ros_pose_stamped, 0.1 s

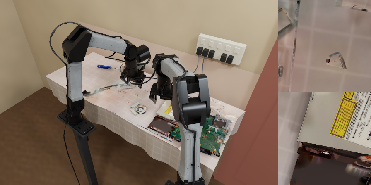R 280 -6 117, 17 6 -98, 45 -89 2, 72. L 336 223 75, 19 6 -98, 25 -97 -1, 76. Camera -347 -379 783, 59 49 -64, 64 -77 0
right_pose: {position: {x: 0.2801, y: -0.0061, z: 0.1172}, orientation: {x: -0.969, y: -0.229, z: -0.089, w: 0.008}}
right_gripper: {position: 0.0719}
left_pose: {position: {x: 0.3363, y: 0.2227, z: 0.0752}, orientation: {x: -0.988, y: -0.122, z: -0.098, w: 0.018}}
left_gripper: {position: 0.0759}

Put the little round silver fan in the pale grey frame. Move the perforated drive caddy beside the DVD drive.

right_pose: {position: {x: 0.2731, y: 0.0216, z: 0.1042}, orientation: {x: -0.971, y: -0.226, z: -0.080, w: 0.006}}
right_gripper: {position: 0.0721}
left_pose: {position: {x: 0.3698, y: 0.2594, z: 0.0896}, orientation: {x: -0.971, y: -0.159, z: -0.177, w: 0.032}}
left_gripper: {position: 0.0836}
